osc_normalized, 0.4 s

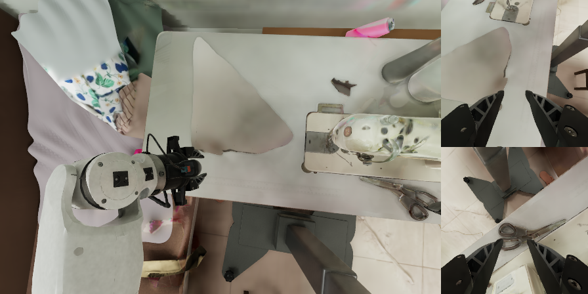R 300 -113 84, 0 1 -100, 62 78 0, 47. L 370 473 111, 10 -42 -90, -98 -21 -1, 40. Camera 380 379 599, 9 9 -99, 7 -99 -9

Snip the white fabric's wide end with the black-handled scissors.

[-0.057, -0.064, 0.144, 0.000, 0.000, 0.000, -0.17, 0.000, 0.000, 0.000, 0.000, 0.000, 0.000, 0.01]
